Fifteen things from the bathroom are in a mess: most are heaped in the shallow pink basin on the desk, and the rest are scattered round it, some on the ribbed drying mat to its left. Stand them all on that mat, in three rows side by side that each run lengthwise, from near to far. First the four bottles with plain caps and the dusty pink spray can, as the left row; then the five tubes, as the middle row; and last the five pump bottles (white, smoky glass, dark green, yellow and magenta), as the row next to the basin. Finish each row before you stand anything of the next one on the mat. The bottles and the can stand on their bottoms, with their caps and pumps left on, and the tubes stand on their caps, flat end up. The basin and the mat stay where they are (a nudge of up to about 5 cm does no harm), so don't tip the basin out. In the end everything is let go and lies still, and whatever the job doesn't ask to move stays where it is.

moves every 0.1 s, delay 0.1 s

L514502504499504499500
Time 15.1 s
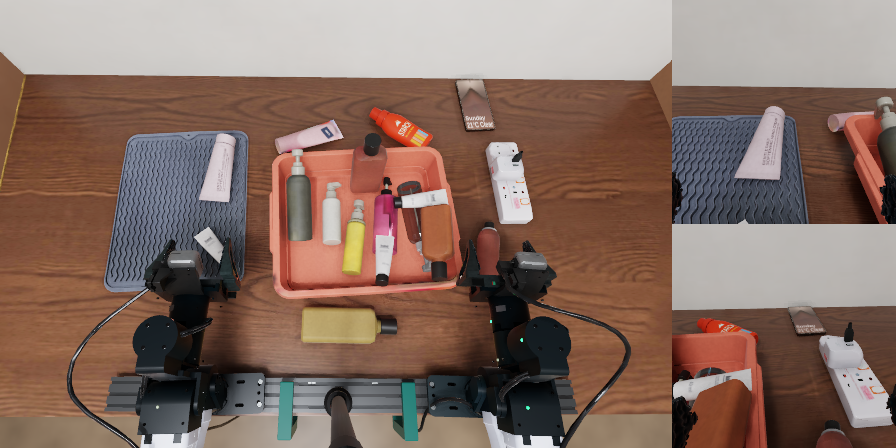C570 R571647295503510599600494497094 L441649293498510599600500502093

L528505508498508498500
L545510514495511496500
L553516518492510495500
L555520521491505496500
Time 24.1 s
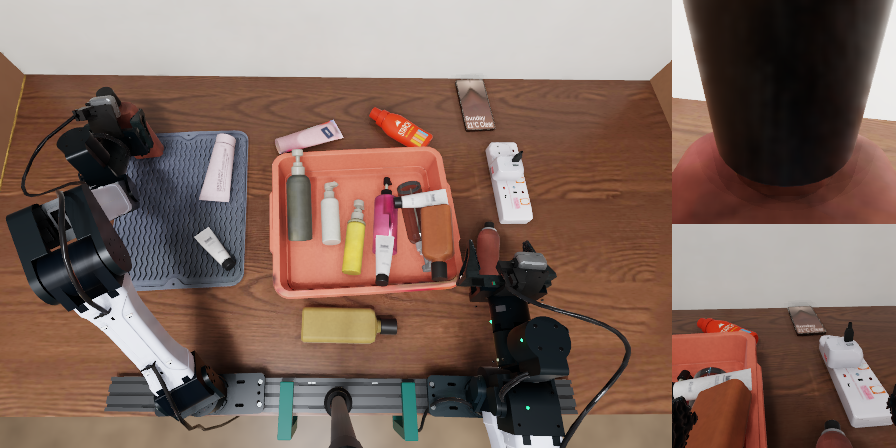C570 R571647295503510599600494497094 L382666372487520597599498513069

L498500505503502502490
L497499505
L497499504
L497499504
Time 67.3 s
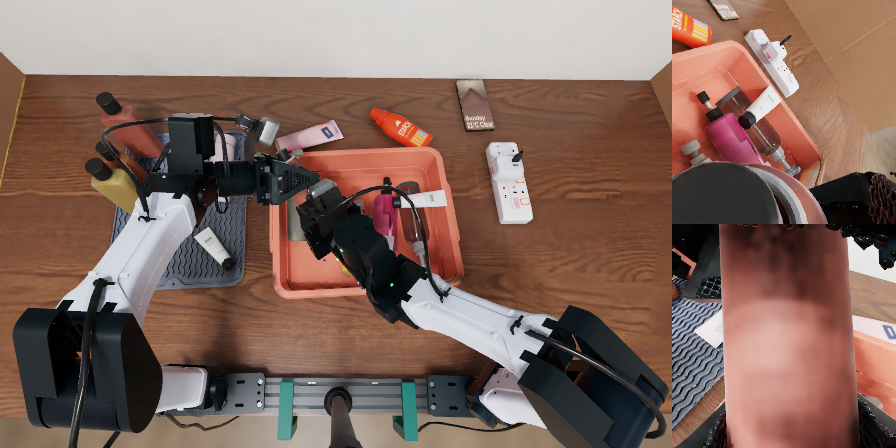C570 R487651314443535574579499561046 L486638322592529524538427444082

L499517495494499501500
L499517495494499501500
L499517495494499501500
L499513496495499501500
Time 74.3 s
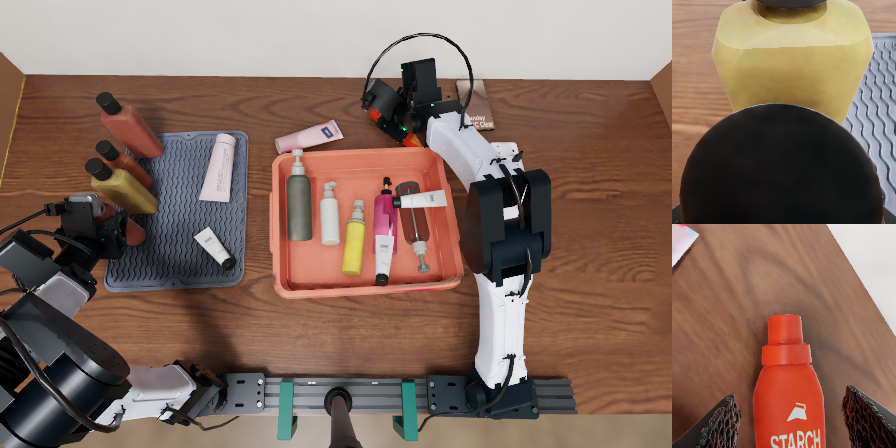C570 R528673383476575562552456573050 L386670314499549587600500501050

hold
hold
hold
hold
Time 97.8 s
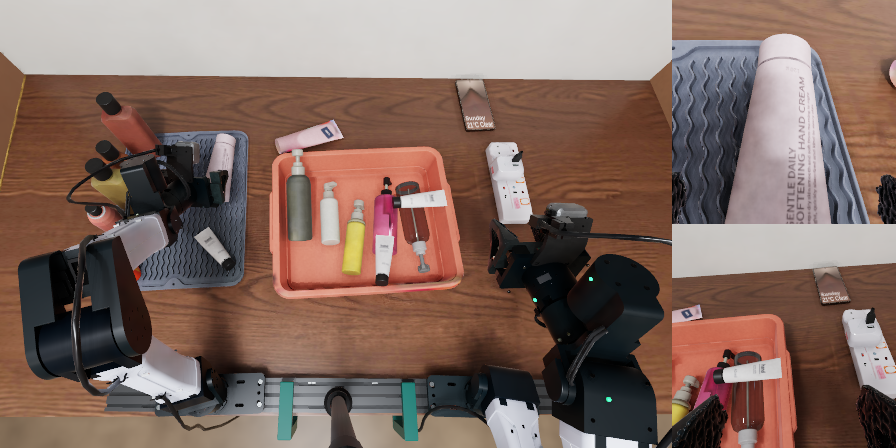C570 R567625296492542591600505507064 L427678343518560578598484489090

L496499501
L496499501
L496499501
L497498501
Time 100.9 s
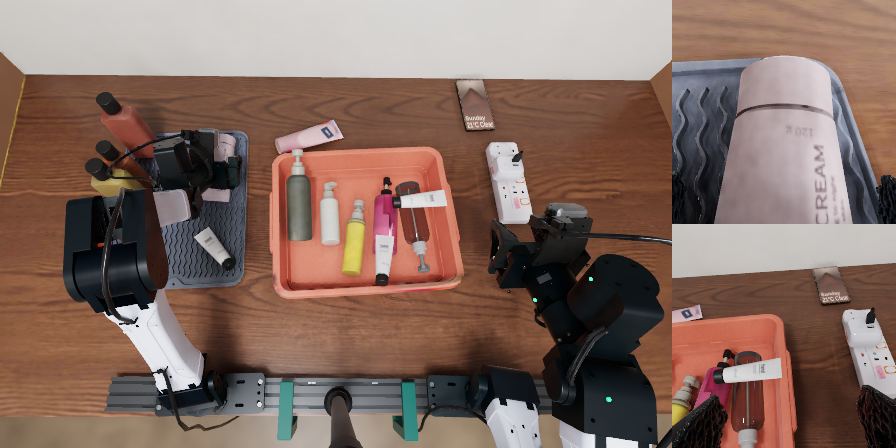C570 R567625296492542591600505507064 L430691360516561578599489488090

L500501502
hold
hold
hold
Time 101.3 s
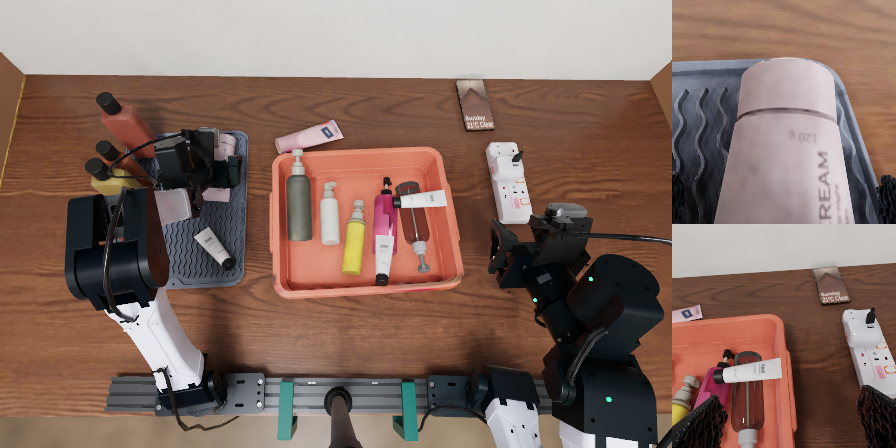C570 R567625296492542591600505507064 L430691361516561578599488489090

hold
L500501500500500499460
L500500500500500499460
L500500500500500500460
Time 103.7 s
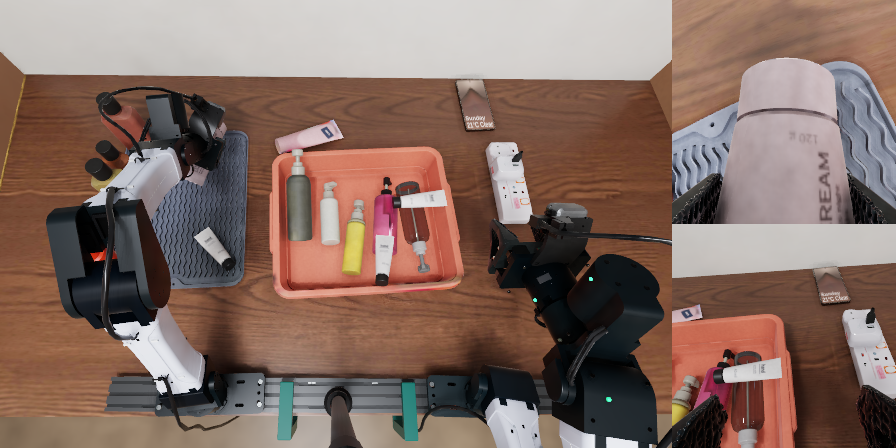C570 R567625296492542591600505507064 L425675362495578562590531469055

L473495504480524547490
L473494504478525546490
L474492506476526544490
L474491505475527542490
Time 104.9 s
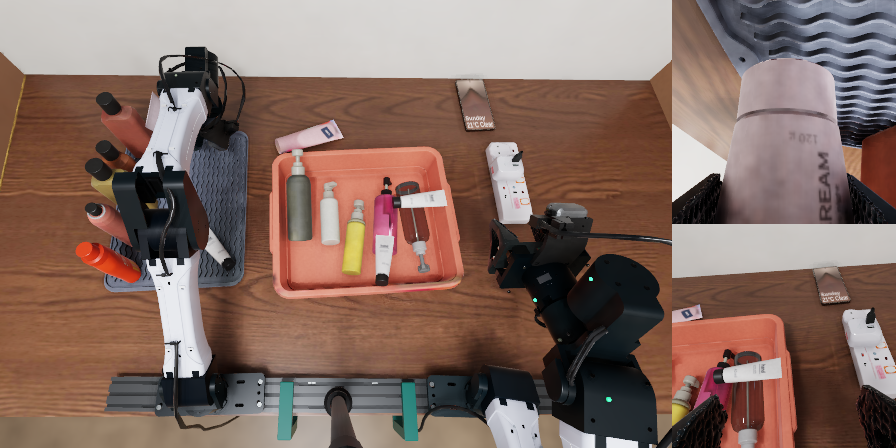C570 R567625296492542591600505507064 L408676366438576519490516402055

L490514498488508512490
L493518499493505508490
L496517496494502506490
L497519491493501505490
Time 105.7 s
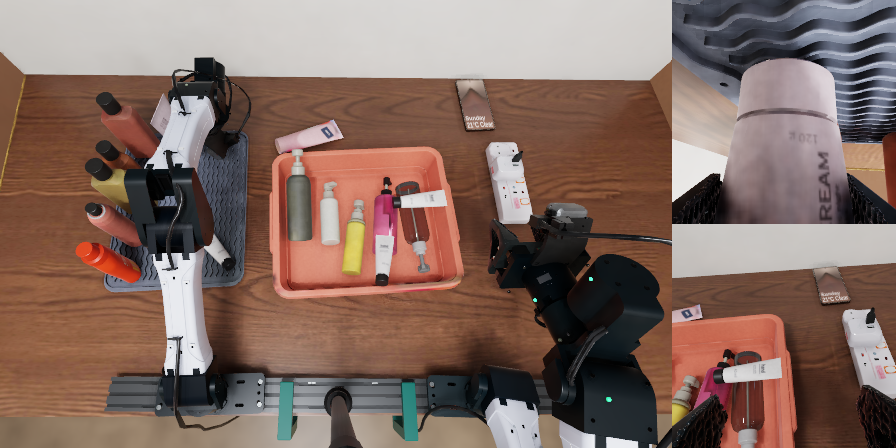C570 R567625296492542591600505507064 L406682368433572518481506402055

L497506492495501503490
L497504492495501503490
L497502494496500503490
L497501495497500502490
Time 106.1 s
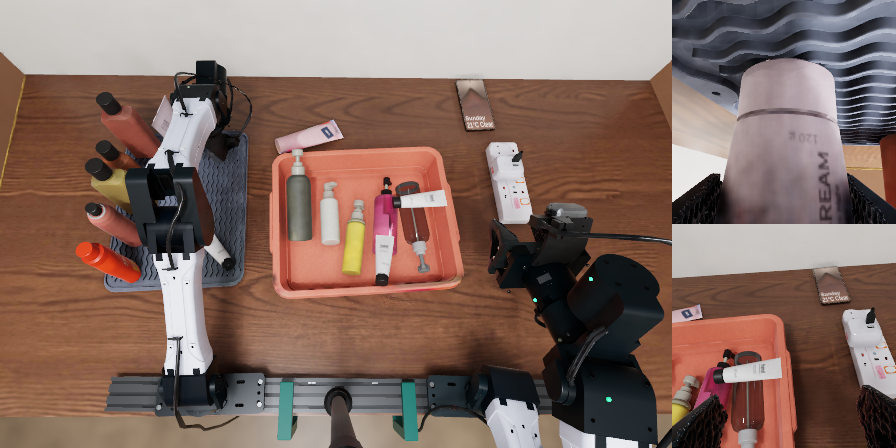C570 R567625296492542591600505507064 L406683367432571517480503402055

L497500496
L498500497
L499500498
hold
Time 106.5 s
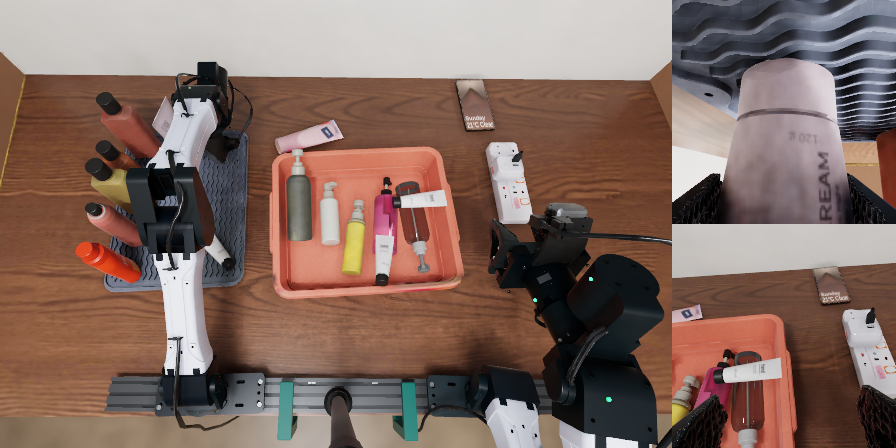C570 R567625296492542591600505507064 L406683367431570516479501402055

hold
L500500500500500500540
L500500500500500500540
L500500500500500500530
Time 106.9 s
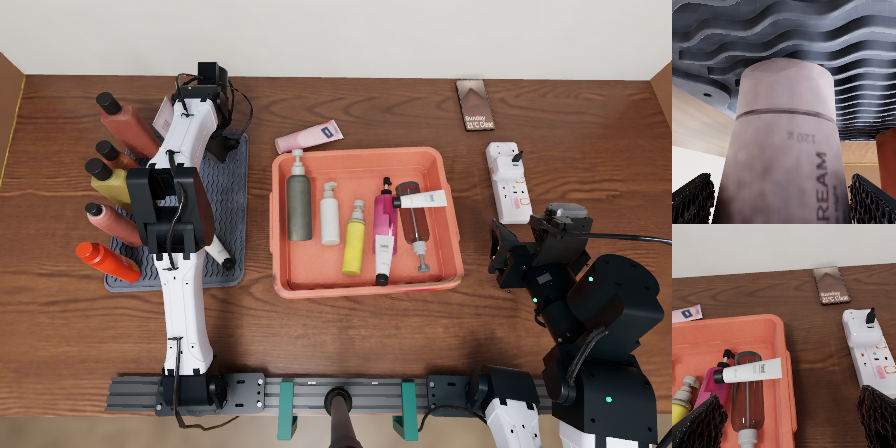C570 R567625296492542591600505507064 L405683366430570515479501402077

hold
hold
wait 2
L509491498
L517483496
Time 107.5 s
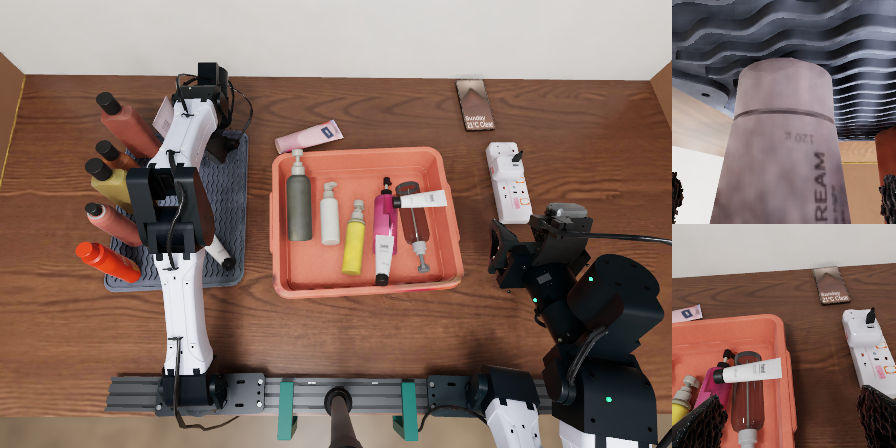C570 R567625296492542591600505507064 L405684366430570515479500402093

L525472496
L533460501506499499500
L539453499511500498500
L541454496514501497500
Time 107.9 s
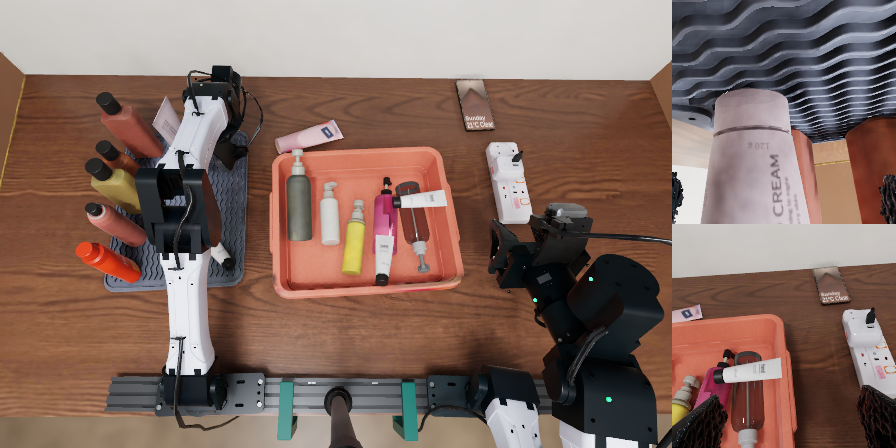C570 R567625296492542591600505507064 L413681361431572509478491403093

L536467472513496492500
L531478457514491486500
L522488440515479479469
L518494431516470474469
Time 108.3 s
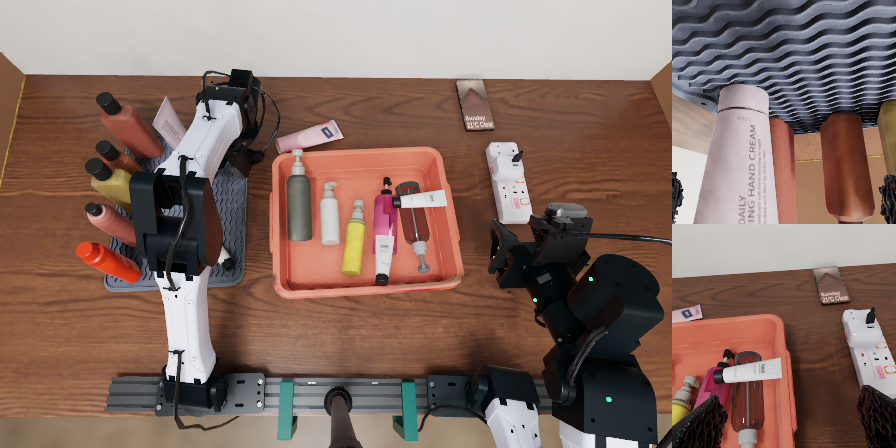C570 R567625296492542591600505507064 L424674350434575512480498402085

L515497431517461472485
L515500434517455472500
L512501441516450473500
L511502447514447475500
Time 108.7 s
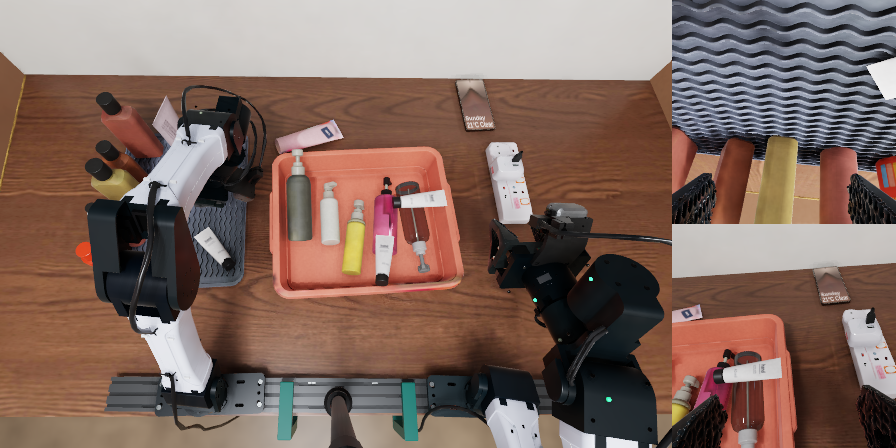C570 R567625296492542591600505507064 L427674326450586500515509402062

L512502457513445478500
L513502463512444479500
L513501471510443482500
L513499477508443484500
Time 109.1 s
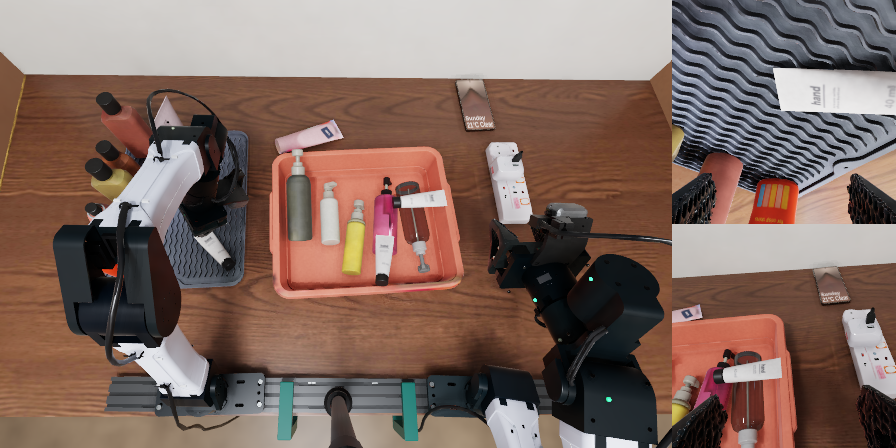C570 R567625296492542591600505507064 L428675311469594487563510423062

L513498485506442486500
L513498489504442488500
L512497495502442490500
L511497500500442491500
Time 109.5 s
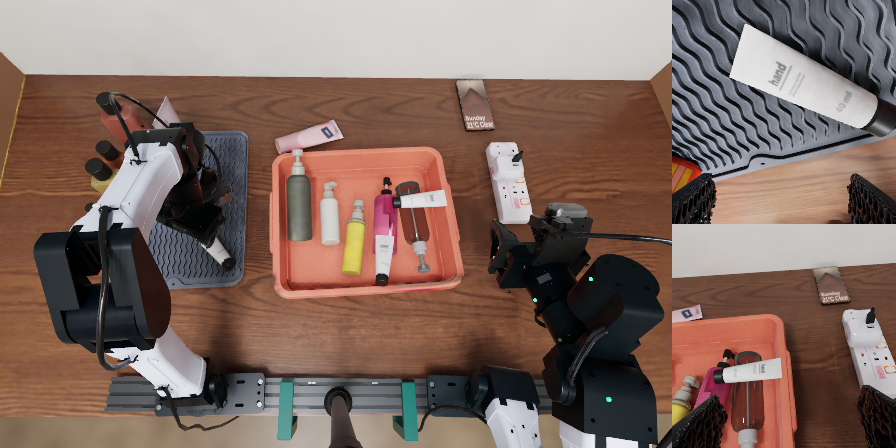C570 R567625296492542591600505507064 L429675303488596476594503467062

L511497507498442493500
L510498511496441493500
L510498513494443495500
L509497514493444496500
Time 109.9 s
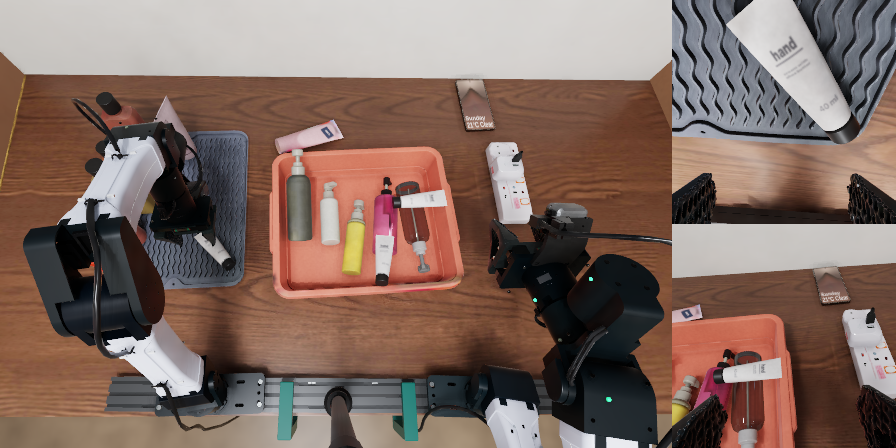C570 R567625296492542591600505507064 L430675301508595469598499521062

L509497515493452497500
L508497515493459497500
L507497514497472497500
L505498512499482497500
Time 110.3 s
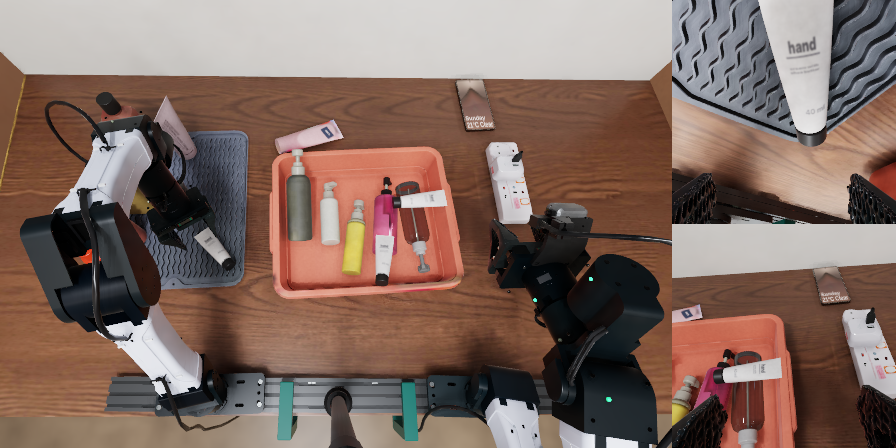C570 R567625296492542591600505507064 L431675302522592467580502560062

L504497511501489498500
L503498510502492498500
L502498509502494498500
L502498509502495498500
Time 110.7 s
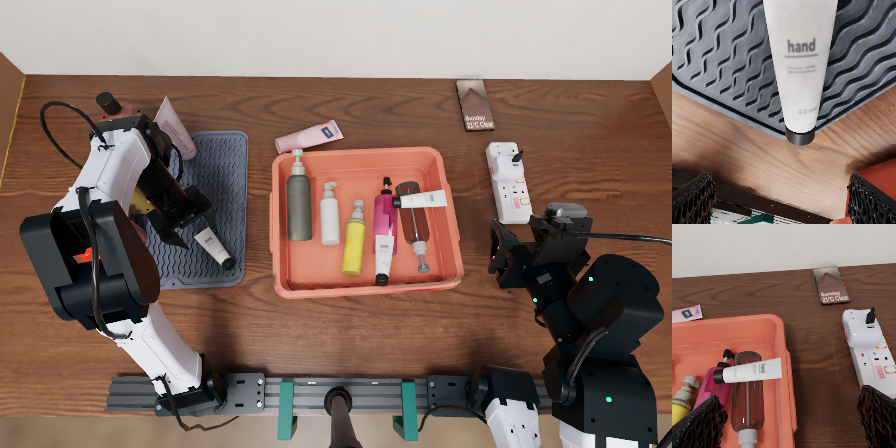C570 R567625296492542591600505507064 L431675303525591468575503566062

L501499508502496498500
L501500505501497499500
L500500503
hold
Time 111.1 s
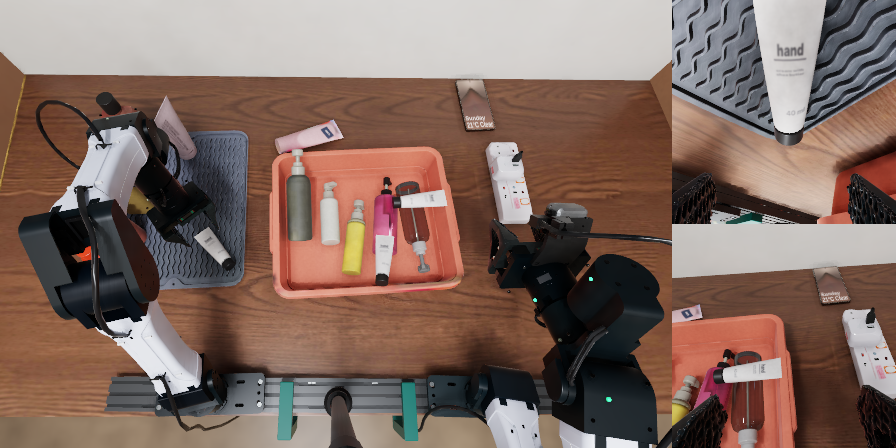C570 R567625296492542591600505507064 L432674305528591470572501569062

hold
hold
hold
L502512496
L505523493
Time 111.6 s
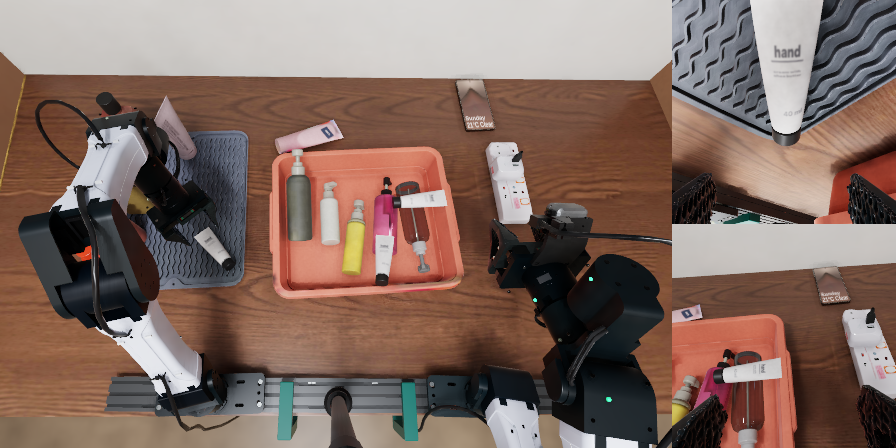C570 R567625296492542591600505507064 L432674305528591471572500570062

L510531485
L513533479495500499500
L514532480496500499500
L516531480496501499500
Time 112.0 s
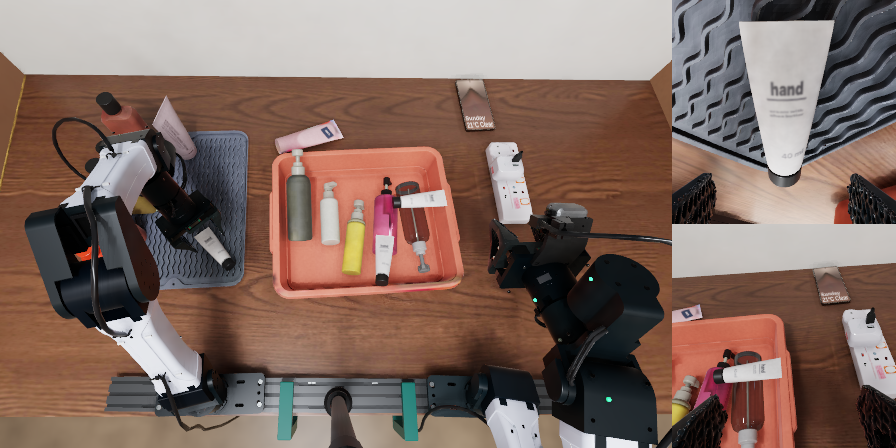C570 R567625296492542591600505507064 L432684304528592473571499571062

L515527481496501499500
L514523482496501499500
L511517484496501499500
L510513485496501499500
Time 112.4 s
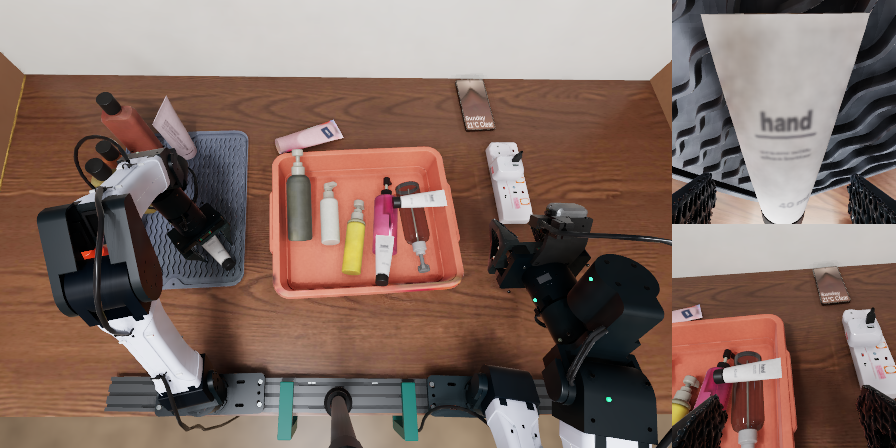C570 R567625296492542591600505507064 L435692301528592473570500571062

L508509488497501499500
L507506489497502499500
L507505490497502499500
L506505490497502500500
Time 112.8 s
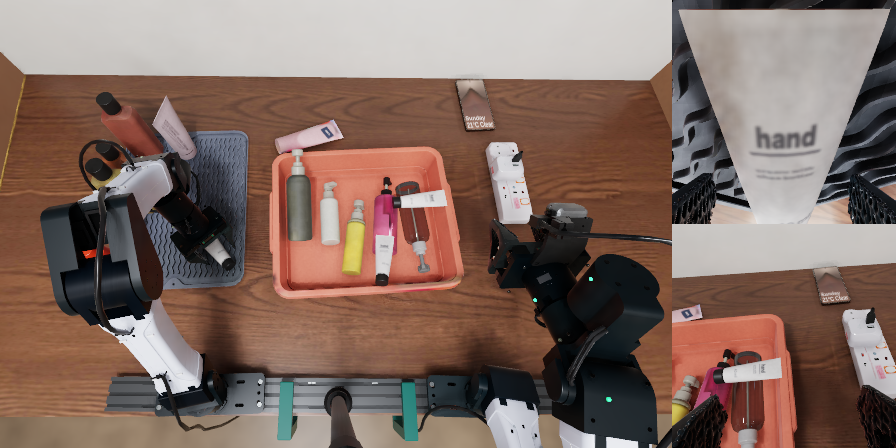C570 R567625296492542591600505507064 L436694301528592473570499571062

L506505490497502500500
L506505490497502500500
L504503492
L502502496
L501501498
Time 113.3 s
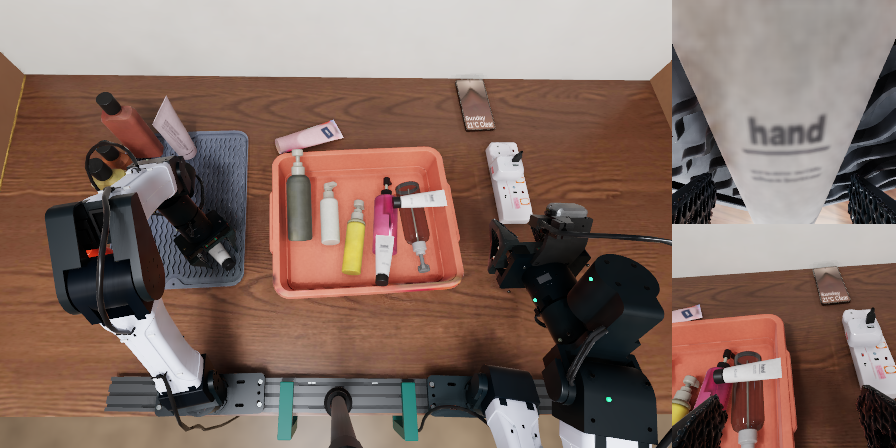C570 R567625296492542591600505507064 L437695299528591470571501570062

hold
hold
hold
hold
L499500500500500500460
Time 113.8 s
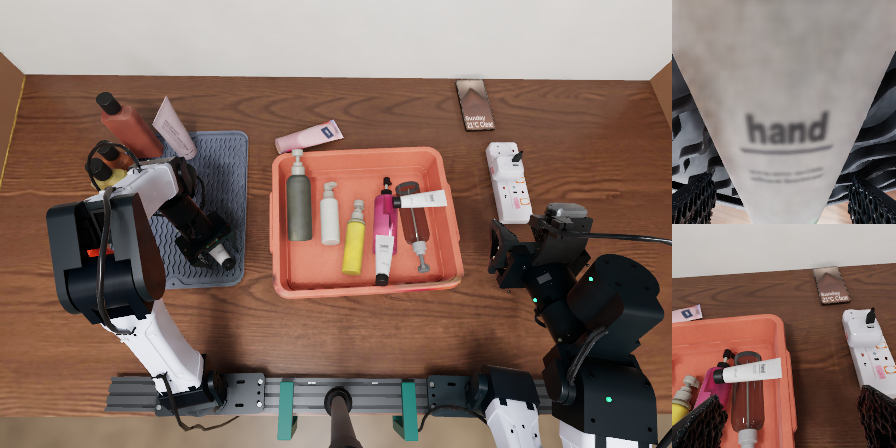C570 R567625296492542591600505507064 L438695298528591470571501570062

L499500500500500500460
L499500500500500500460
L499500500500500500471
L499500500500500500472
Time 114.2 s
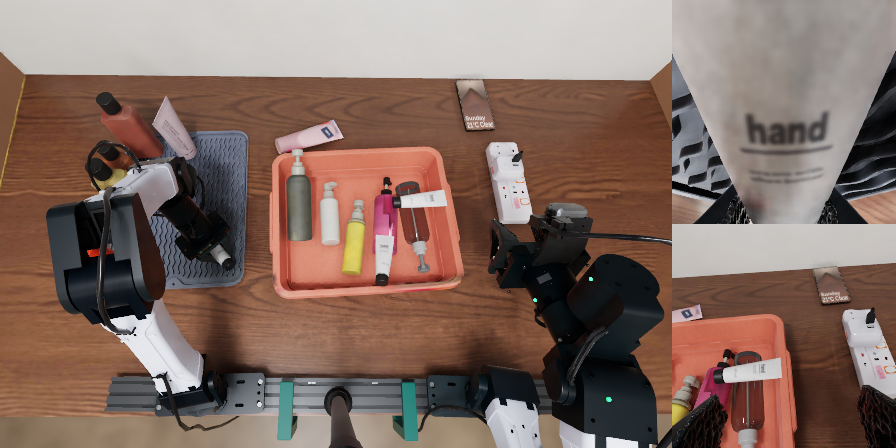C570 R567625296492542591600505507064 L438695298528591470571501570029

L499500500500500500472
R495506500494498502495 L499486499
R490513500487495504495 L499471499
R480522501478491507500 L498456503502501501490
R471525503473487510500 L496444514509501502490
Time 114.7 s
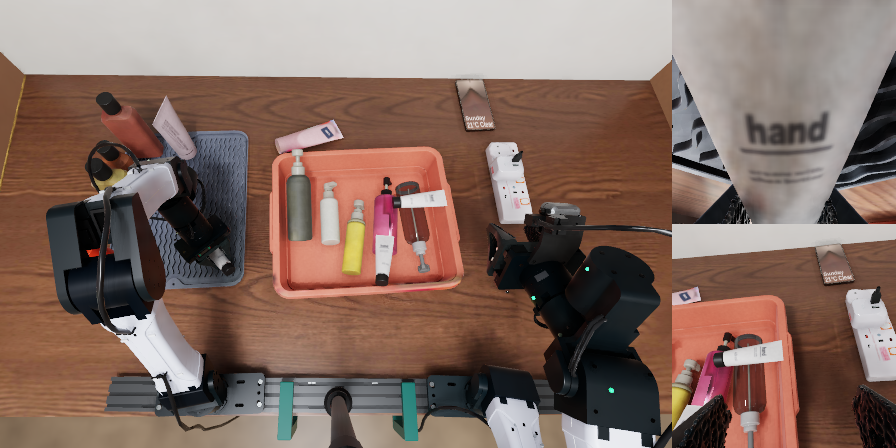C570 R567630295490552585599508507060 L438692295530588464571505570029

R462529504468484512500 L489452528521505507490
R457532505466483514500 L484466534527508511490
R454533505465484514500 L477480542535512517490
R452535504463485514500 L473485545539514521490
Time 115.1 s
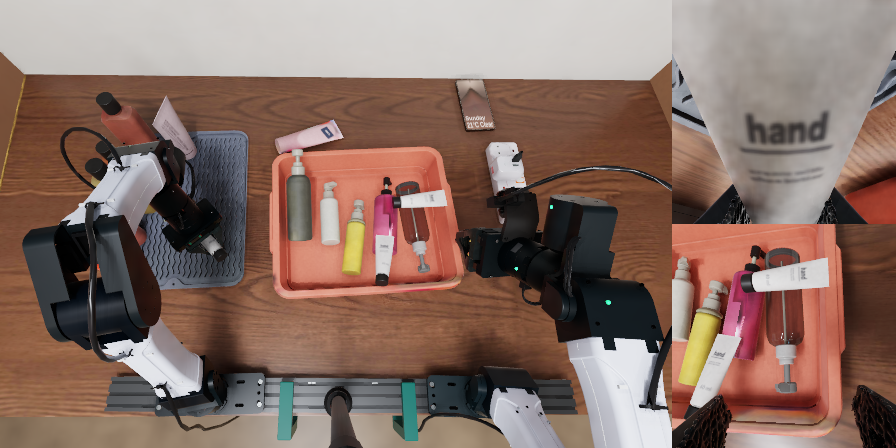C570 R557643296473581552596523515060 L435681302523595481573496568029

R452533504462488512500 L471485542539514525490
R453534503461490511500 L469484539538513528490
R458530502460494509500 L468485538536510529490
R461525501459497508500 L467486536535508530490
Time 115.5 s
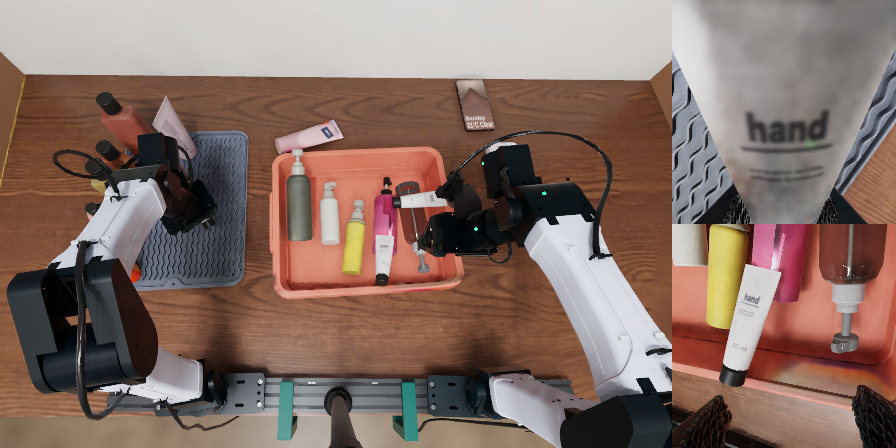C570 R543658297461592504591539512060 L427680320498596528582486555029

R469515503460502506500 L468490533531504530490
R475509503462505505500 L470493530528502529490
R482503504470507503500 L472495528526499527490
R486500504476507502500 L472500527523497525490
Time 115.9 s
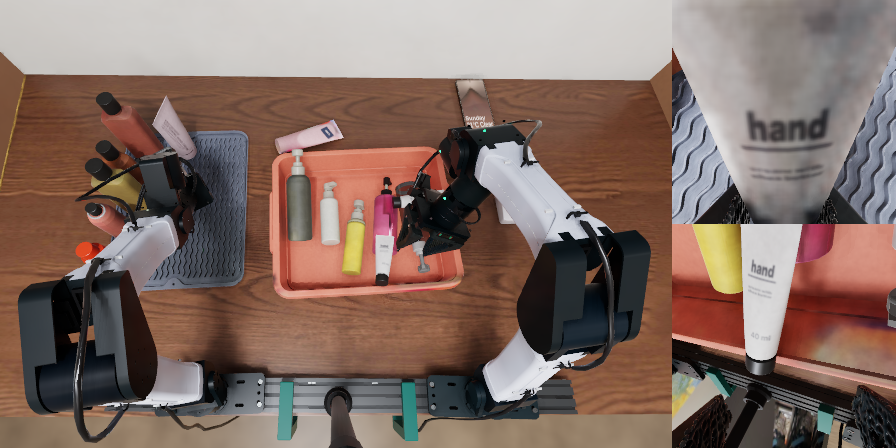C570 R536664297458582461590542491060 L417676335474569567588488546029

R489497503486505502500 L473509522518494522490
R491498503494503502500 L474510521517493520490
R493499501497502502500 L479515515511494516490
R494499500497501501500 L484522508505495512490
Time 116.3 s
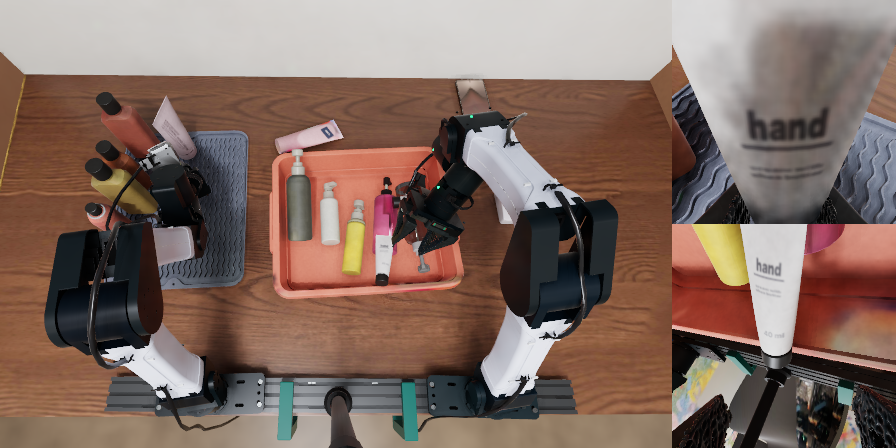C570 R534664298456576452590540481060 L409677346458539582587493548029

R495500499 L489526502501496508490
R495500499 L493524501500497505490
R495501499 L495517501499498503490
R496500499 L495510502500499503490
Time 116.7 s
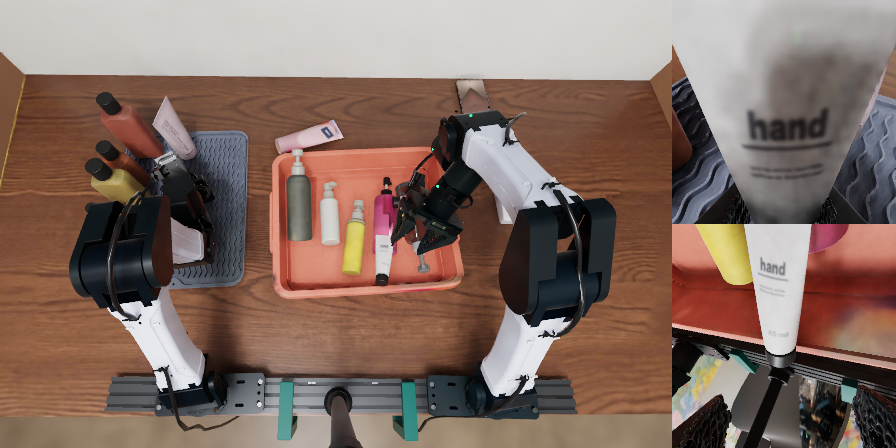C570 R534664298455575451589540480060 L407687346453534581586497551029

R498500499 L496502504501499503490
L497501503
L497501503
L497501503
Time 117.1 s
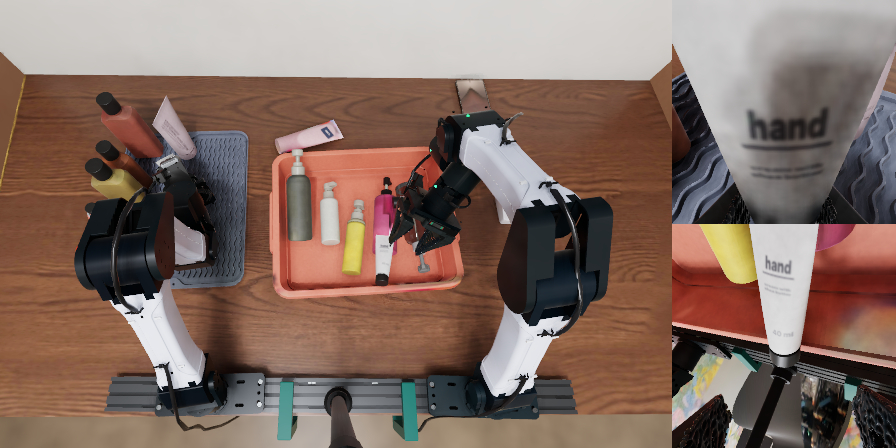C570 R533664298455574450589540479060 L407688346453533582586497551029

L497501503
L496501503
L496501503
L498501502
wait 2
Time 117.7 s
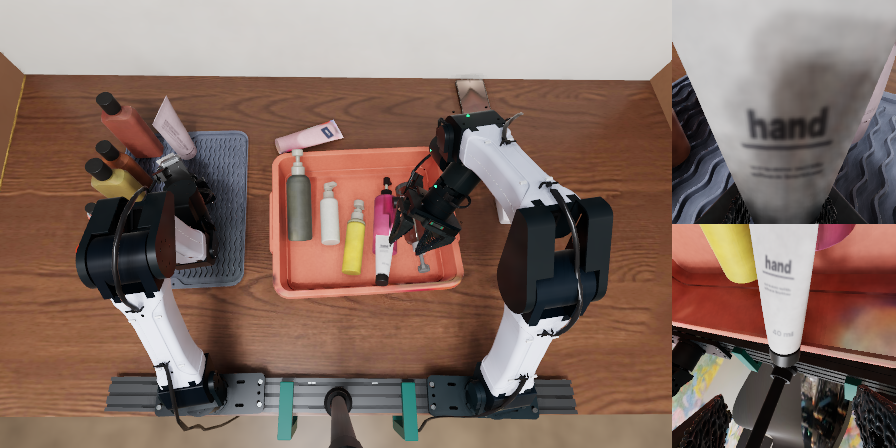C570 R533664298455574450589540479060 L407688347452532582586499551029

hold
hold
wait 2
L500501500500500500540
L500500500500500500540
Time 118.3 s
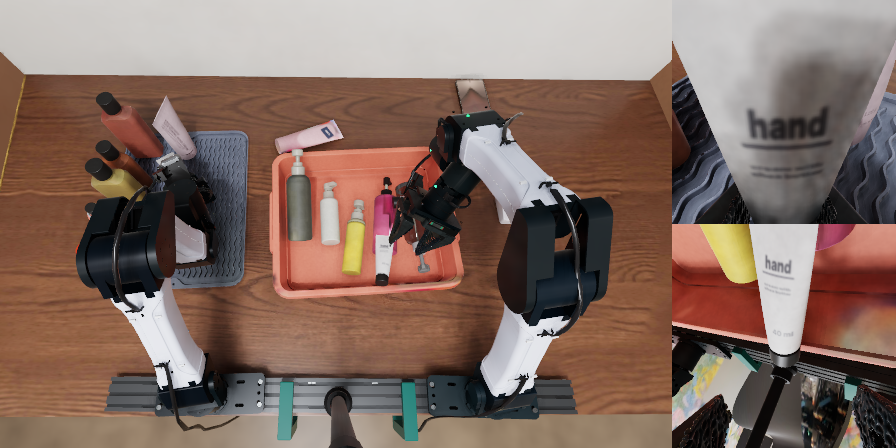C570 R533664298455574450589540479060 L407688347452532581586499551033

L500499500500500500534
L500492502502500500506
L500491502
L500491502
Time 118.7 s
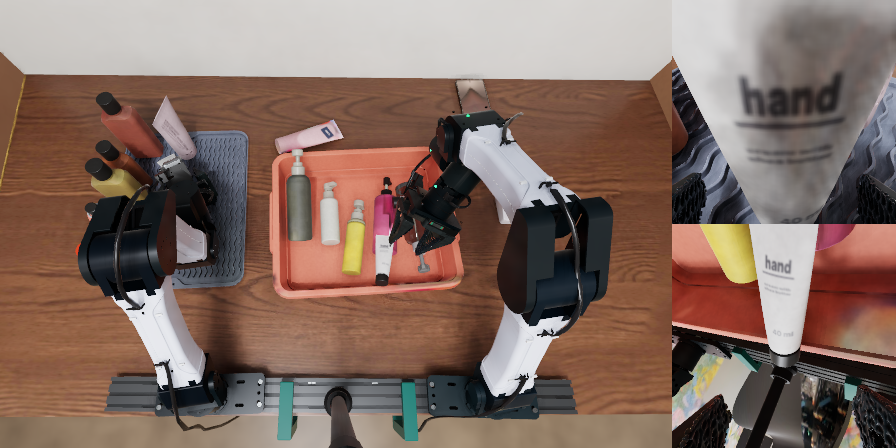C570 R533664298455574450589540479060 L407691347452535581586500551071

L500491502
L500491502
L505488492
L511484482
L518482465
L525483455
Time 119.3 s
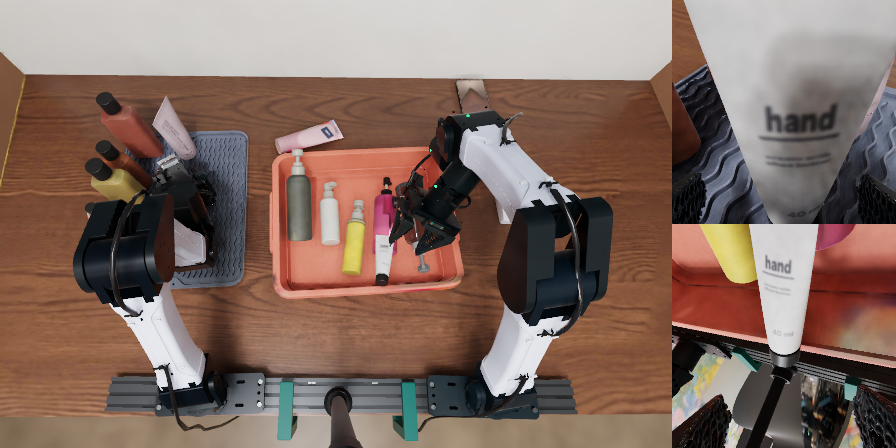C570 R533664298455574450589540479060 L408687344452533581586500551071

L520474448500504498500
L512464445500507496500
L504457447500509494500
L501456451500511493500
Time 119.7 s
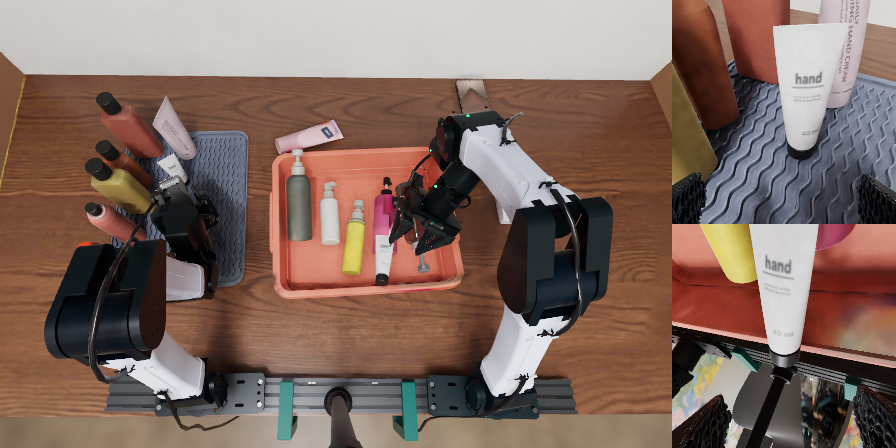C570 R533664298455574450589540479060 L413676327454535582587500549071

L500457455501512493500
L501458457501512493500
L502458457502511493500
L502457458503510493500
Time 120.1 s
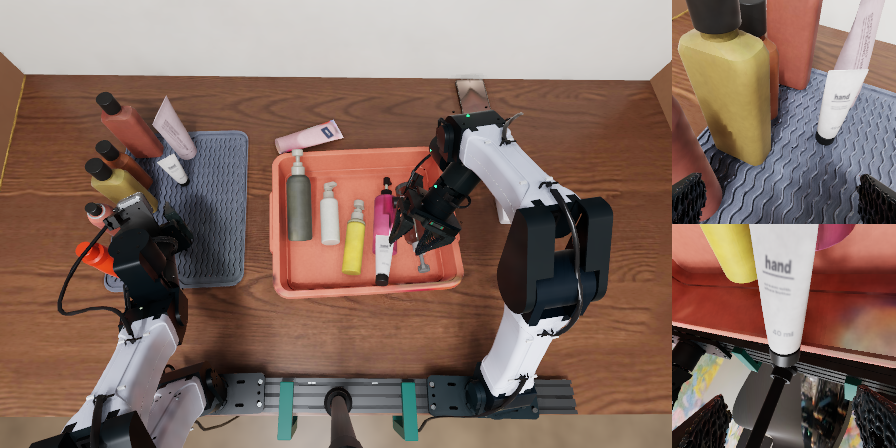C570 R533664298455574450589540479060 L409660308460540582589494546071

L500448462506509494500
L498440467508508495500
L501446475508508496500
L504455482507508497500
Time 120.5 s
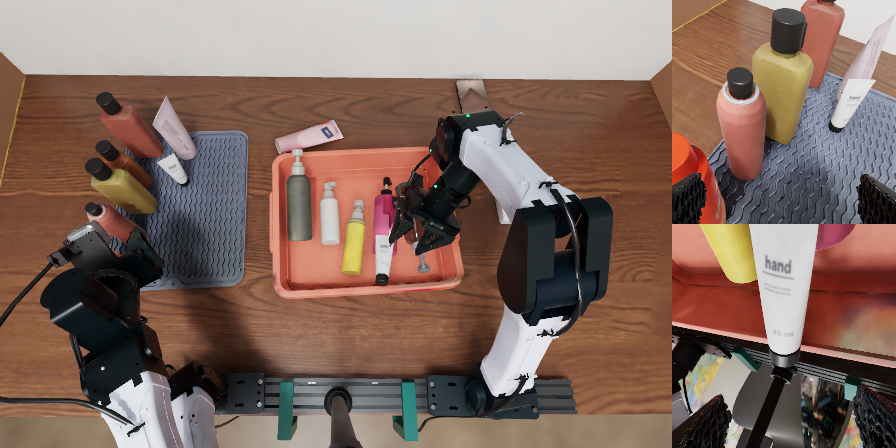C570 R533664298455574450589540479060 L405645291461540583587487548071

L508475493505509497500
L509486501504508499500
L509494505502508499500
L506497504501506499500
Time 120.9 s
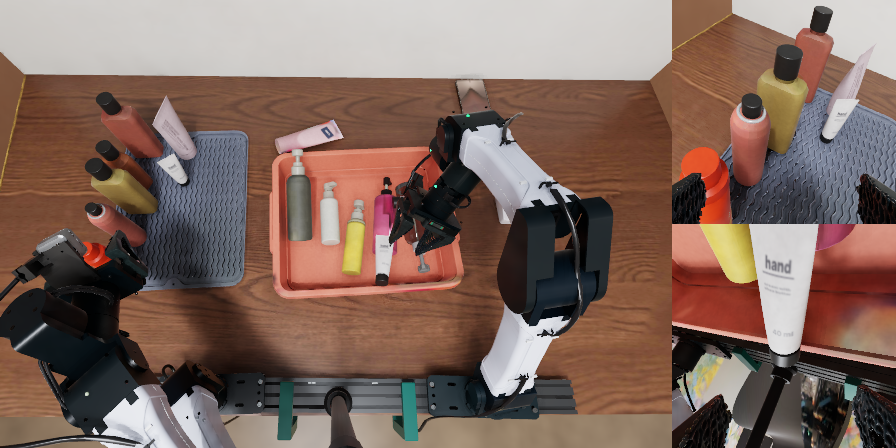C570 R533664298455574450589540479060 L406637287464537585588483545071

L505497504501504499500
L504497503501504499500
L503498503
L502499502
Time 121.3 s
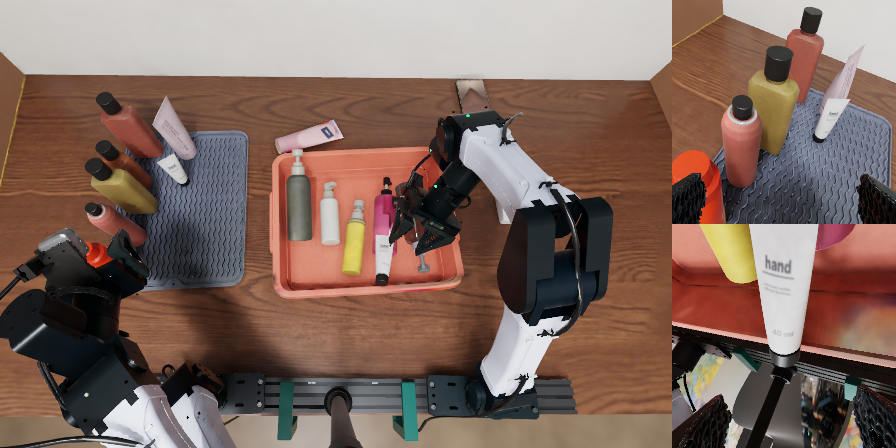C570 R533664298455574450589540479060 L407637288467536587589483541071

hold
hold
hold
hold
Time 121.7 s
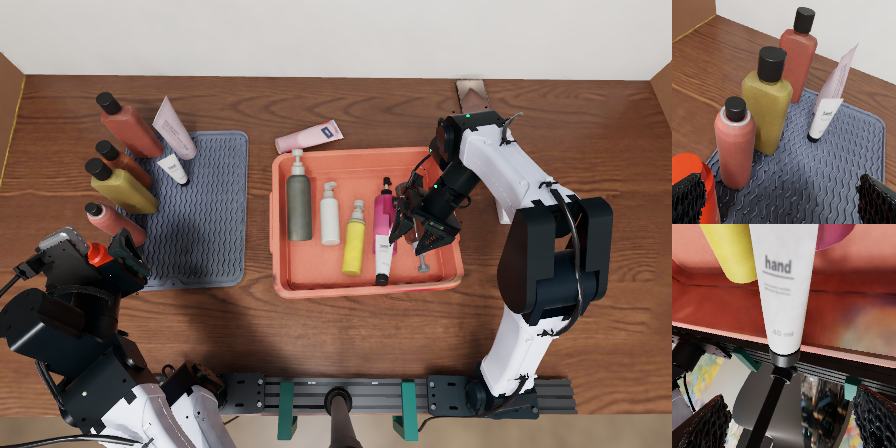C570 R533664298455574450589540479060 L407636288469536588590482540071

R495507495
R490515490
R486521485
R485520482
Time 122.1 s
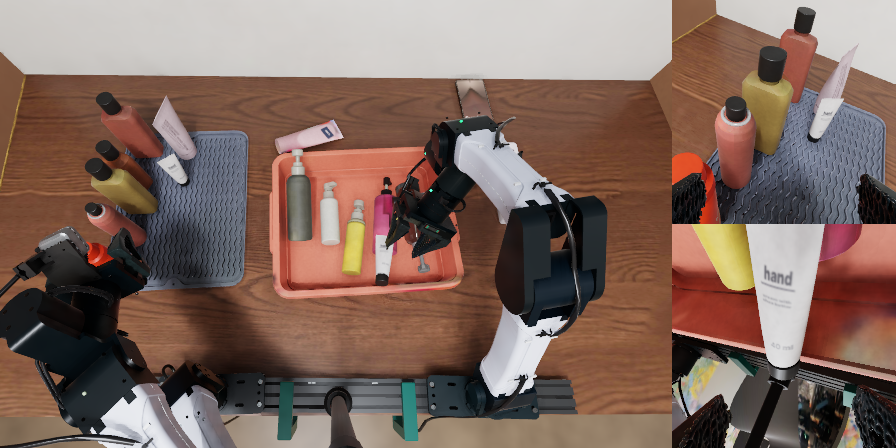C570 R531668296456575450590540481060 L407637288469536588590482540071

R485516483500503501500
R485512484500504502500
R486505488501504502500
R488501491501503502500
